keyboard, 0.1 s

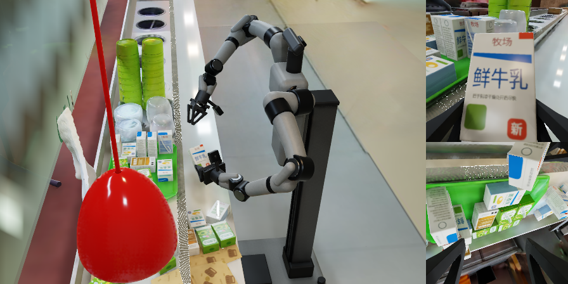R -91 1021 1648, -42 77 -48, 31 -38 -87, 59. L -42 1151 1519, -58 5 81, 81 -3 58, 63. Camera 1324, 0 56 83, 100 0 0

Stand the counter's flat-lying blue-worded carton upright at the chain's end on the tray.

R> d3 r3 s4 k1 q1 l2 L> a3 r6 w3 i3 e2 j2 x41
